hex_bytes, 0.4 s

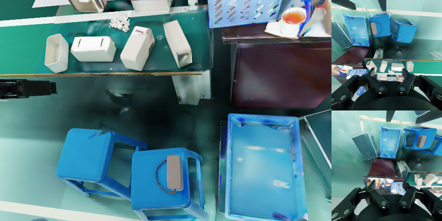R 352 397 195, 1 87 49, -100 -2 6, 88. L -355 364 247, 5 86 50, -100 1 9, 88. Camera 1584, -18 89 42, 98 20 0

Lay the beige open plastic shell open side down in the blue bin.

6FABFEBFF7576287B5000800800800800800800000
